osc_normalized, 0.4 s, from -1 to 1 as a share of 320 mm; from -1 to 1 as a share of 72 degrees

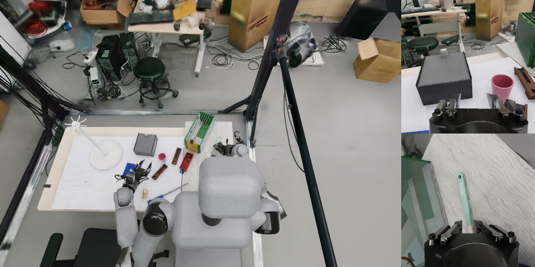R 503 -43 18, 45 46 -77, -53 -55 -64, 20. L 374 386 75, 85 -22 -49, -28 -96 -4, 48. Camera -105 30 1365, 47 1 -88, 1 -100 -1

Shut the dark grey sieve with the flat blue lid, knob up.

[0.000, 0.000, 0.000, 0.000, 0.000, 0.000, 0.54, -0.192, 0.270, 0.006, -0.019, 0.025, 0.035, -0.09]
